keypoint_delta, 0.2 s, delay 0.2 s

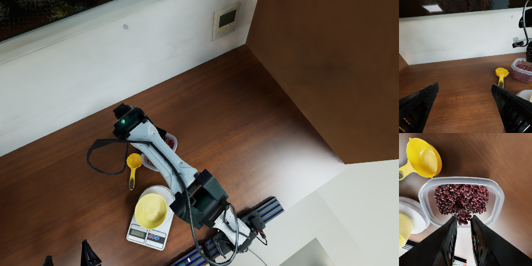R -163 612 134, 2 100 -1, 41 0 91, 21. L -384 543 -197, -41 11 91, 91 9 40, 96. Camera 718, 0 95 30, 100 0 0

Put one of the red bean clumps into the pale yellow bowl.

R501494499500500507496500498 L500500500
